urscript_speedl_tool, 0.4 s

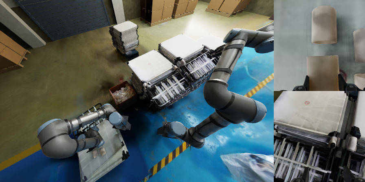R 625 474 632, -46 80 39, 64 0 76, 60. L -572 1165 -88, 16 96 -22, -80 0 -61, 50. Camera 1592, -6 86 51, 100 7 0

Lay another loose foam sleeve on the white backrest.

speedl(in_tool([0.000, 0.000, 0.000, 0.00, 0.00, 0.00]), a=5) # right
rq_move(82) # right
speedl(in_tool([0.001, 0.000, -0.001, 0.00, 0.00, 0.00]), a=5) # left
rq_move(154) # left
